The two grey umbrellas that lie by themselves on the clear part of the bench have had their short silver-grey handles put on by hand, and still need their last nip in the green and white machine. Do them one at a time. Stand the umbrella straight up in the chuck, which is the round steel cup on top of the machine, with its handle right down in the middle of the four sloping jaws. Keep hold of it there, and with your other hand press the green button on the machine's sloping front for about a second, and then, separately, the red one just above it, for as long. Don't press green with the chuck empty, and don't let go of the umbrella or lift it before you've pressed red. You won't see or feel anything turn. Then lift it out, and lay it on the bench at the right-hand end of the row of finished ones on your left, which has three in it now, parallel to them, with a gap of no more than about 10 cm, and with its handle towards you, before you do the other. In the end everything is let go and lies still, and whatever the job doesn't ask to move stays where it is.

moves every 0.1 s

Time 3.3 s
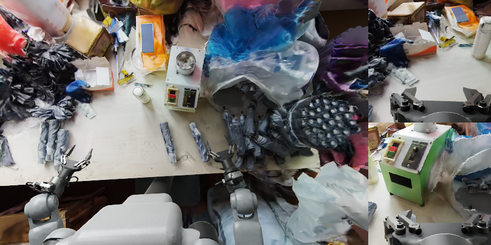C586 R539721246475557578595499532090e562656098 L375724236518560578598499479089e381679092

R494498510504493499460 L506501500501503501482
R489497520509487498460 L511502500501505502482
R488498524510485497460 L524505499501511503487
R487499523509485498460 L534506500503516505500e473482502
R491498516506490498460 L526505499502512503500e476483502
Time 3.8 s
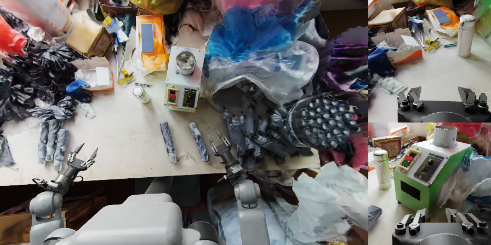C586 R534719255460547578586491550030e571660106 L384725237527558577593505464072e374675093

R492499516507490498463 L526507497501511503500
R488497519509487498478 L532507499503514505500
R493500515506490498493 L526506499502511504500
R492498517506490498500 L526505499501512503500
R488497520508487498500 L532505500503515504500
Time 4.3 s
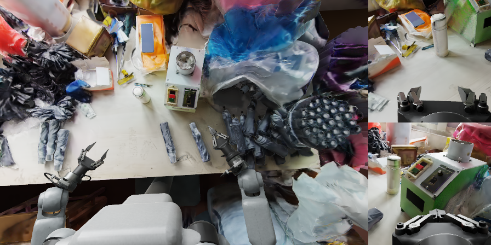C586 R529718263446538575575481563000e578664116 L398728237539558572582513445072e365673096

R492498516506490498500 L525504500502512503500
R492499517507490498500 L526505499502512504500e479498515
R488497519509487498500 L531506500503515505500
R492499516506490498500 L526505500502511503500
R492498517506490498500 L525505500502511503500
